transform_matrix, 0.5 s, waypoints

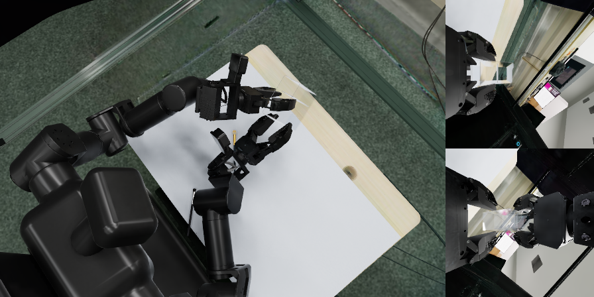R 584 22 146, 99 7 11, -2 -77 64, 60. L 621 60 190, 83 -36 -42, -1 -77 64, 62. Camera 172 -207 1325, 18 22 -96, 79 -61 0
right matrix: -0.135 -0.018 0.991 0.584 0.636 -0.768 0.072 0.022 0.760 0.640 0.115 0.146; gripper: 0.060
left matrix: 0.553 -0.009 0.833 0.621 0.526 -0.772 -0.357 0.060 0.646 0.635 -0.423 0.190; gripper: 0.062

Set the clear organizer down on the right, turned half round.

right matrix: -0.138 -0.018 0.990 0.587 0.635 -0.769 0.075 0.016 0.760 0.639 0.117 0.139; gripper: 0.045
left matrix: 0.553 -0.014 0.833 0.614 0.525 -0.771 -0.361 0.062 0.647 0.637 -0.419 0.194; gripper: 0.082
